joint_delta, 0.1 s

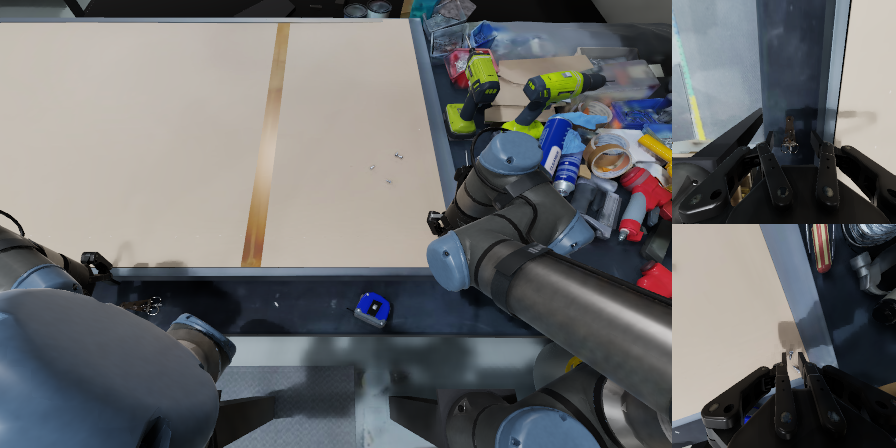R joints -66 -86 -134 -49 90 44, 388 -277 34, -1 0 -100, -35 -94 0, 20. L joints -31 -72 -146 -52 90 -32, 256 474 30, 0 0 -100, 100 0 0, 60. Camera 88 -11 692, 46 -1 -89, 0 -100 1

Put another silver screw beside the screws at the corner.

R501493510498500502499 L500500500500500500501
